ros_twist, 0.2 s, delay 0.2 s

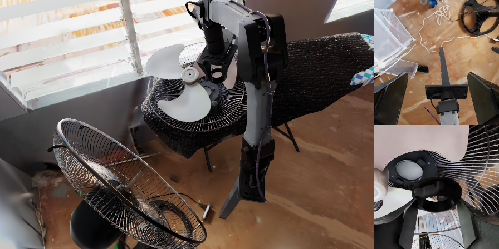R 164 -594 121, -25 -6 -97, -94 27 22, 57. L 276 356 305, 44 -1 -90, -1 -100 0, 87. Camera 157 12 756, 10 -51 -85, -98 -18 0

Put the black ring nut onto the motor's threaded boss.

right_twist: {linear: {x: 0.000, y: 0.000, z: 0.000}, angular: {x: 0.53, y: 0.10, z: 1.97}}
right_gripper: {position: 0.035}
left_twist: {linear: {x: 0.000, y: 0.000, z: 0.000}, angular: {x: 0.00, y: 0.00, z: 0.00}}
left_gripper: {position: 0.087}
